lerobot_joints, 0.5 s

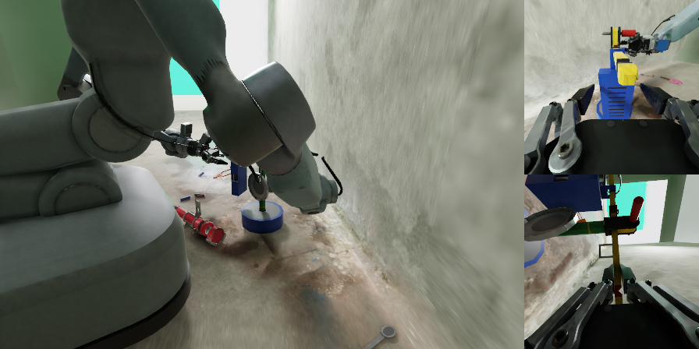R joints -47 45 -29 76 -67 27 42, 424 -34 279, 41 91 0, 0 0 100, 12. L joints 88 -54 -23 -84 -27 -30 51, 319 148 233, 52 -84 -14, -85 -52 1, 80. Camera -104 -749 558, 49 79 -36, 85 -52 0
{"right_j1.pos": -46.9, "right_j2.pos": 45.4, "right_j3.pos": -29.1, "right_j4.pos": 76.5, "right_j5.pos": -66.6, "right_j6.pos": 26.6, "right_j7.pos": 41.7, "right_grip.pos": 12, "left_j1.pos": 87.9, "left_j2.pos": -53.8, "left_j3.pos": -22.7, "left_j4.pos": -84.4, "left_j5.pos": -26.7, "left_j6.pos": -29.8, "left_j7.pos": 51.2, "left_grip.pos": 79}

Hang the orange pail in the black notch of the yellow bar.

{"right_j1.pos": -46.9, "right_j2.pos": 45.4, "right_j3.pos": -29.1, "right_j4.pos": 76.5, "right_j5.pos": -66.6, "right_j6.pos": 26.6, "right_j7.pos": 41.7, "right_grip.pos": 0, "left_j1.pos": 94.1, "left_j2.pos": -51.5, "left_j3.pos": -30.6, "left_j4.pos": -80.1, "left_j5.pos": -32.4, "left_j6.pos": -36.3, "left_j7.pos": 60.4, "left_grip.pos": 41}
